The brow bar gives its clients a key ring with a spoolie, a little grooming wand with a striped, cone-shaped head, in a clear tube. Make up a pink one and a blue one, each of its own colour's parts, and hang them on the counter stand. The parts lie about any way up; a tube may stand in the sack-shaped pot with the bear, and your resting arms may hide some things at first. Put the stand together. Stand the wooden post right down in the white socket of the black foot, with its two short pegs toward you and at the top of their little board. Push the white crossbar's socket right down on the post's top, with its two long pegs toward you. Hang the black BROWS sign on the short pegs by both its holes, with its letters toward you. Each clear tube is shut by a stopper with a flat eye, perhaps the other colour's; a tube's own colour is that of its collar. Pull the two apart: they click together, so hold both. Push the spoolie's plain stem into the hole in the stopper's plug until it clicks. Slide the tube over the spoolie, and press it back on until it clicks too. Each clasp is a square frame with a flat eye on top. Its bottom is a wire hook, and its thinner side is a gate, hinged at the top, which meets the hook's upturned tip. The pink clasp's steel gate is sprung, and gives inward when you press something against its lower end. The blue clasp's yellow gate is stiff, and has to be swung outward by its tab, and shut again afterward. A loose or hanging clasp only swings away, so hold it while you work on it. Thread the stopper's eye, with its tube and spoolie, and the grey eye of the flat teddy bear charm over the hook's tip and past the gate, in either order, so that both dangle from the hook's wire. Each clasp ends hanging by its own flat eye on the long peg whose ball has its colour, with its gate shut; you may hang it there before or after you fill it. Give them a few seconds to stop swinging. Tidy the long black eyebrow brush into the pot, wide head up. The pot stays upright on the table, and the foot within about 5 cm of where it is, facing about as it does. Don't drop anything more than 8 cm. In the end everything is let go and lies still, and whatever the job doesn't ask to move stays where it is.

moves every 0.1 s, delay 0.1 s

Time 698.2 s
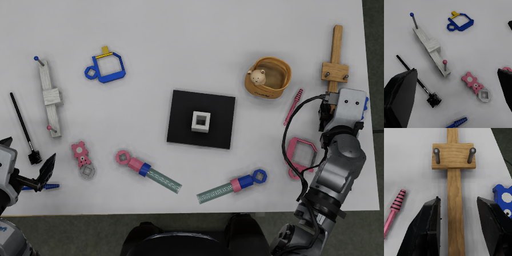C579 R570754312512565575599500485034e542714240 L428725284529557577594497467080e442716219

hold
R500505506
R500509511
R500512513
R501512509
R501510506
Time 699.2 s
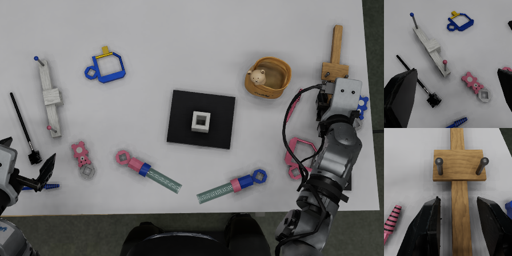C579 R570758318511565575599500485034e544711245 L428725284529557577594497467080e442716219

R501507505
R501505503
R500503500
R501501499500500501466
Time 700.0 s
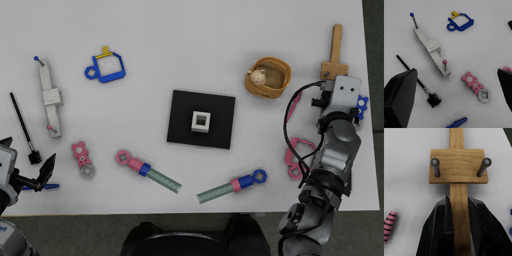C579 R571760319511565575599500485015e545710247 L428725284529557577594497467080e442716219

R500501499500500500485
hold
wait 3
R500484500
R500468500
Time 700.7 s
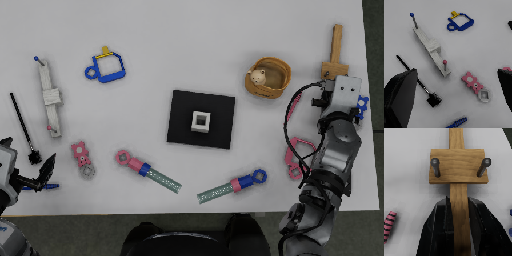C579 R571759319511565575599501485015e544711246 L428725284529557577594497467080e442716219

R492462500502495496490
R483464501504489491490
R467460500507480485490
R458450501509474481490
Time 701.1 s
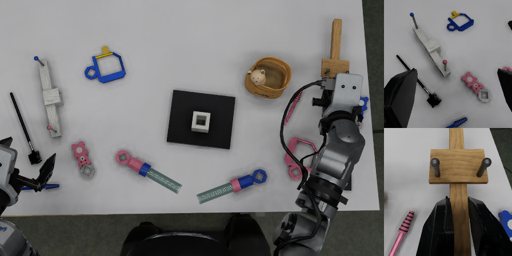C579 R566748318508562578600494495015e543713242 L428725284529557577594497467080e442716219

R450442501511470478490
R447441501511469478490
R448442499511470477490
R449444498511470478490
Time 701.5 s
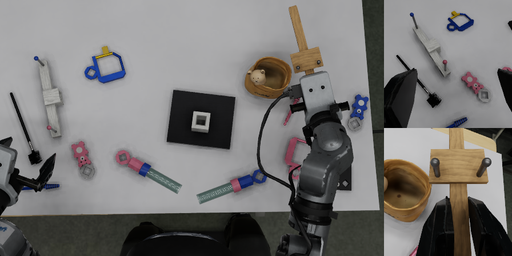C579 R550729318492552585591468528015e544715236 L428725284529557577594497467080e442716219

R451449496510471477490
R453454494509471477490
R458462494507473475490
R463469493506474474490
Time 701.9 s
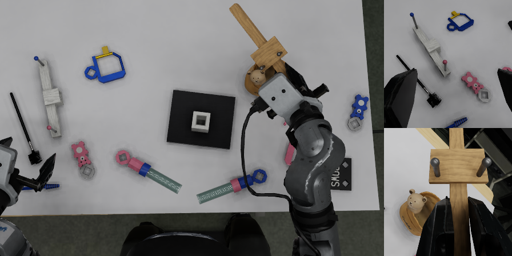C579 R533713316474547584562442552015e551712239 L428725284529557577594497467080e442716219

R471482492504477472490
R476488491503478471490
R480495491502479469490
R483498492502480468490
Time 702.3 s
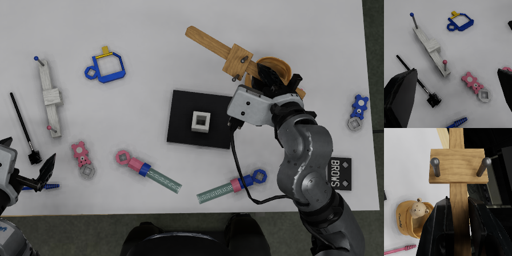C579 R522708313468556576521425563015e558705245 L428725284529557577594497467080e442716219

R485501492502481468490
R487501492502482468490
R488501493502482468490
R488500493503482468490
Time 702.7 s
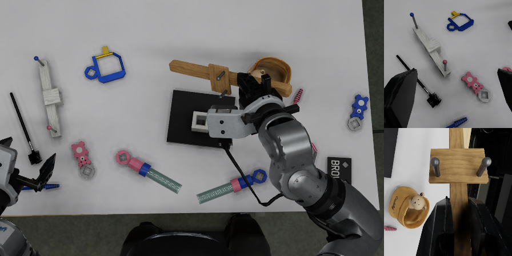C579 R515710308473568568469427561015e560697252 L428725284529557577594497467080e442716219

R488501494502482468490
R489502495502483468490
R490502496502483468490
R491501496503483468490e490471524
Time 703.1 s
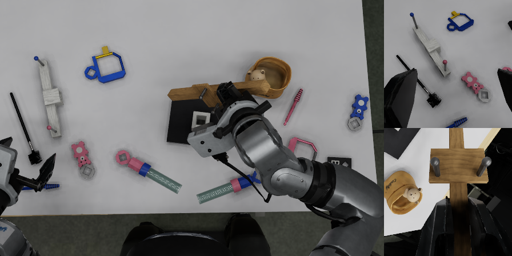C579 R510711305483575563434444549015e559690259 L428725284529557577594497467080e442716219

R489501495502483469490e486469524
R489503494501483468490
R489506493500484469490
R488502495501483469490
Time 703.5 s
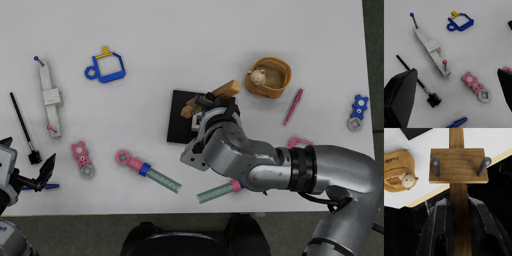C579 R505712301497578563407474528015e553680267 L428725284529557577594497467080e442716219

R492501497501487474490
R494503498500490480490
R498502501500496490490
R498497504501500497490e493491502
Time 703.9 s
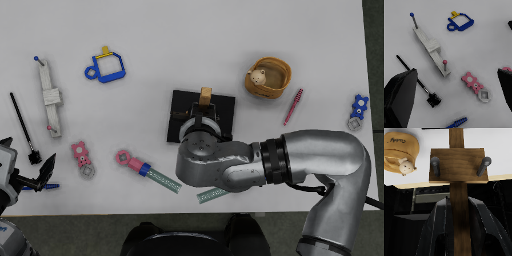C579 R502714299508578563401501511015e546672272 L428725284529557577594497467080e442716219

R498494506502502501490e497493501
R497492507503503503490
R497492507503502503490
R496491507503502503490
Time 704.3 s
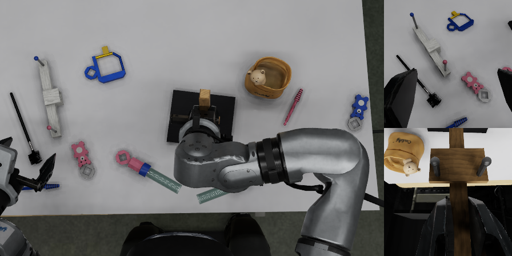C579 R503714299510578562401503512015e545670272 L428725284529557577594497467080e442716219

R496491507503502503490
R497494505502501502490
R499496503
R499498501
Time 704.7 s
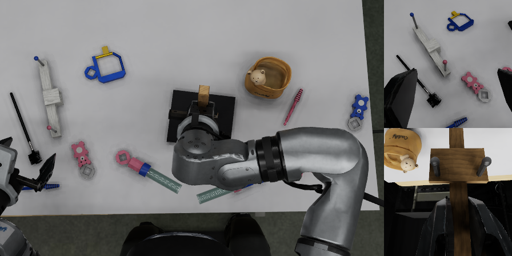C579 R502712300509577563401501513015e545670272 L428725284529557577594497467080e442716219

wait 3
R500503501
R501506502
R501506502501500499490
R502509500e496492501
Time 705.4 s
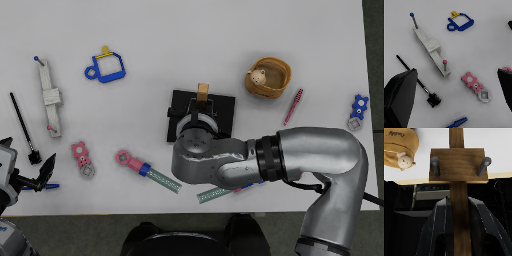C579 R502712301508576565401500513015e544669272 L428725284529557577594497467080e442716219

R502511500e495490501
R503511498
R503514497
R502512498
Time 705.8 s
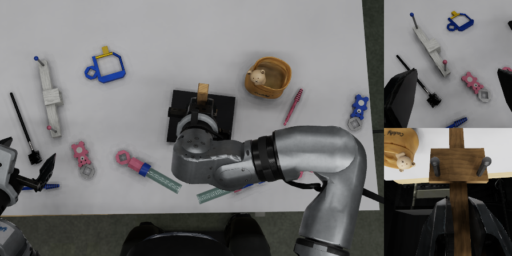C579 R502714302509575566401500513015e543667273 L428725284529557577594497467080e442716219

R502511498e496494501
R502510499e495492501
R503512498
R503512499
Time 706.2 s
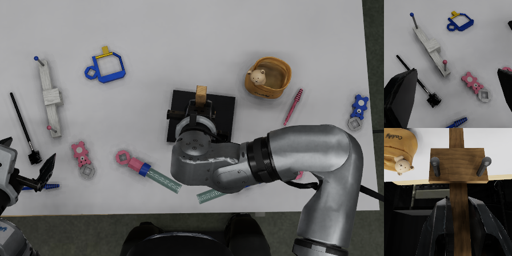C579 R501716302509575566401500513015e542666273 L428725284529557577594497467080e442716219

R503515498
R500500500500500500490
R500500500
hold
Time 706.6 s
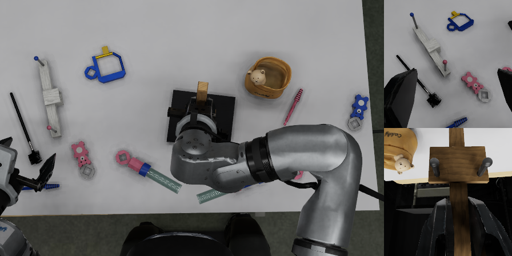C579 R502716303509574567401499514015e541666273 L428725284529557577594497467080e442716219

hold
hold
R501495499
R501489499
R501490499
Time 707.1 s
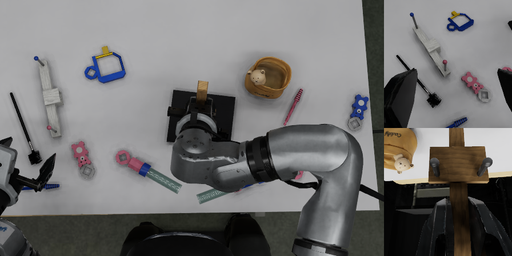C579 R502714303508574567401499514015e541665273 L428725284529557577594497467080e442716219

R500496499e498492500
Re497495500
R502501499
R503503498
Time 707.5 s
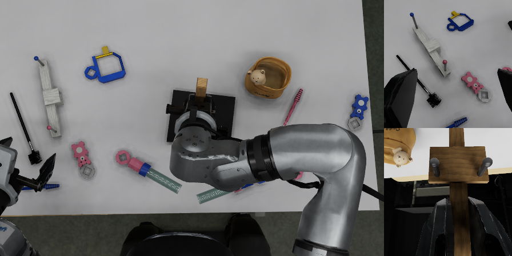C579 R501712303508574567401499514015e541662273 L428725284529557577594497467080e442716219

R502502499
R502502499
R502501500
hold
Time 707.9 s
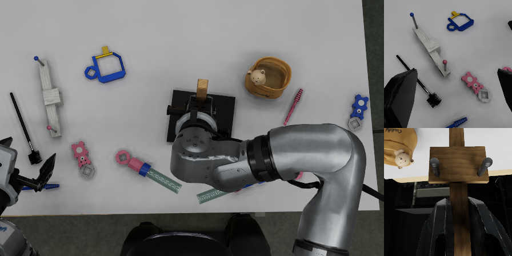C579 R502713303509574566401499514015e541662273 L428725284529557577594497467080e442716219

hold
hold
R501502498502500499490
R502504496503500499490
R501503496504499499490
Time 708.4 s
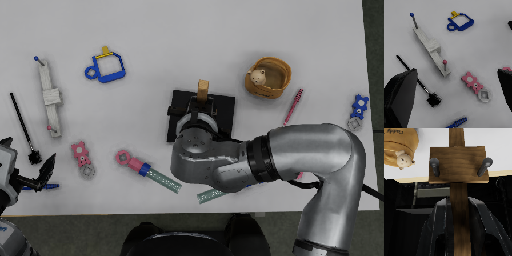C579 R502713302509573567401500514015e541662273 L428725284529557577594497467080e442716219

R501505497e493495501
R500507499e491493501
R500508499
R501510499
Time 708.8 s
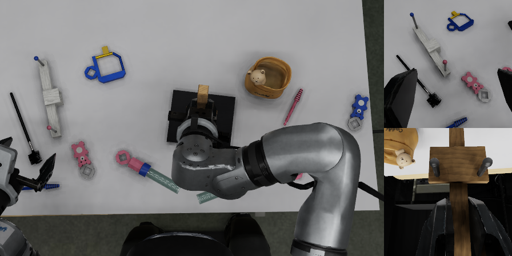C579 R502715301509572569401500513015e539661273 L428725284529557577594497467080e442716219

R500508500
R500508500
R500508501e493498500
R500509501e491497500
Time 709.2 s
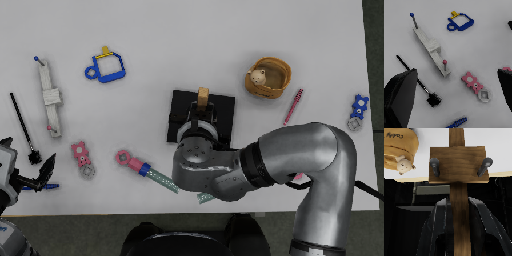C579 R502717301509572569401500512015e538662273 L428725284529557577594497467080e442716219

R501508500
R502508501
R501508501
R501508501
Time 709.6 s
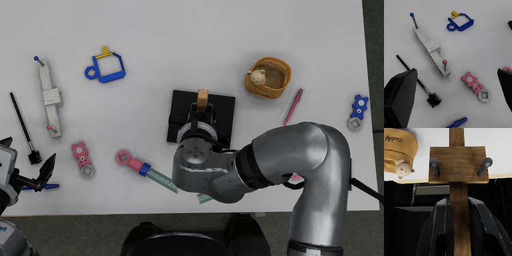C579 R502719301509572569401500513015e536662273 L428725284529557577594497467080e442716219

R501508500
R501509500
R500508500e494501500
R500508500e493501500
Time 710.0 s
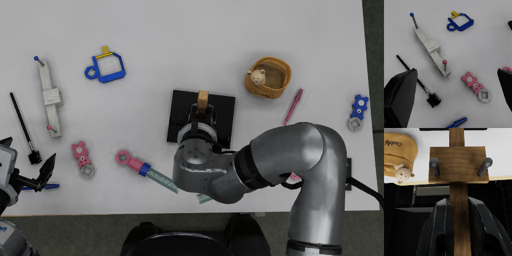C579 R502722301509572569401500513015e535663273 L428725284529557577594497467080e442716219

R502509500
R502508501
R503508499499501499490
R503509498498500499490
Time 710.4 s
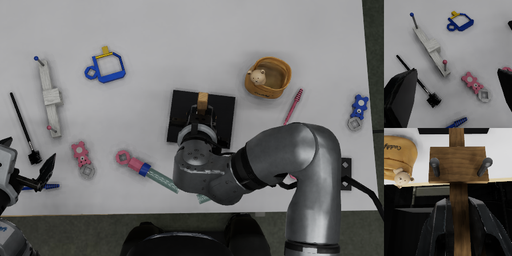C579 R502724301509572569401500513015e533664274 L428725284529557577594497467080e442716219

R503508497
R503507497
R503506497
R503505498
R503505498
R503505498
R503505498
R502505498
R503505498
R501503499499500499514 L500509503496495500460
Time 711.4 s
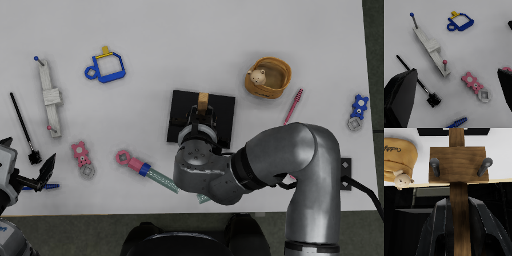C579 R502724301509572569401500513015e533664274 L428725284529557577594497467080e443717219

R500501499500500500514 L501518506492489501460
R500501499500500500512 L501534512484480502469
L502543516479475503488e508504521
R498493494 L502550516476471504500e513504532
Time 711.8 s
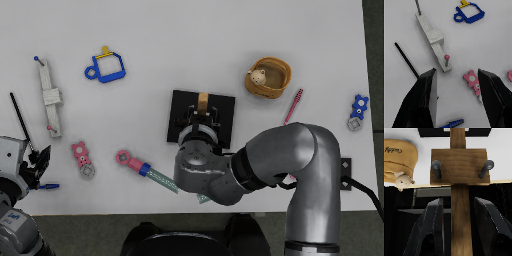C579 R503725301509572568401500513028e533664274 L428734288514568572599494486037e446718224

R497486487 L502555514474470503500
R496480482 L501546510478475503500
R495479481 L500538505481480503500
R496486487e490486498 L499521500489489503500
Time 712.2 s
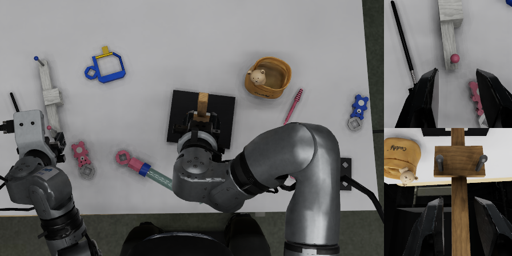C579 R502720296510572569401500514028e532661273 L429750293493584553598497518037e451718234

R498493494e492490498 L500509500494495502500
R501499498 L497501500
R503501499 L500499502
L500498503
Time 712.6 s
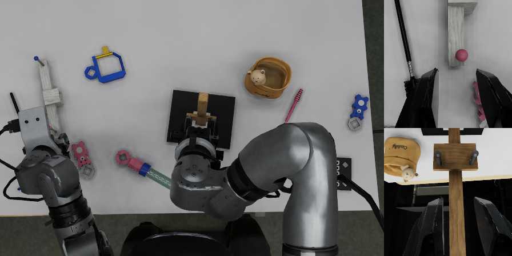C579 R501718295509572569401499513028e530658273 L429753292490587548597499523037e454718237

L500497503
L500498503
L501498502
hold
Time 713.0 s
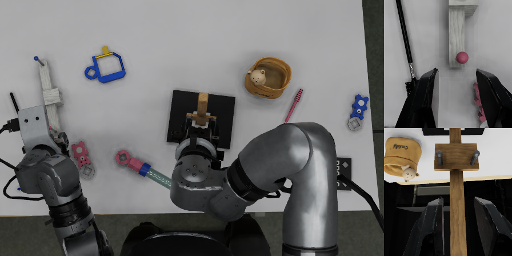C579 R502718294509572569401500513028e530658273 L429752293489587548597499523037e454718238

hold
hold
hold
L499506504
L498511507
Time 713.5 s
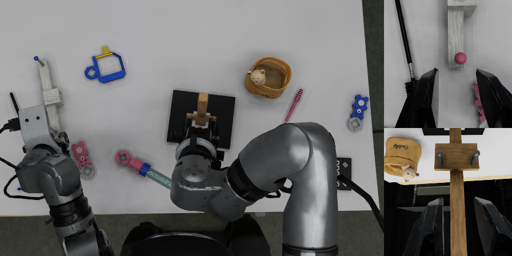C579 R502718294509572569401500513028e530658273 L429753293489587548597500522037e454718238

L499515508
L499515506
L500511504
L501509504
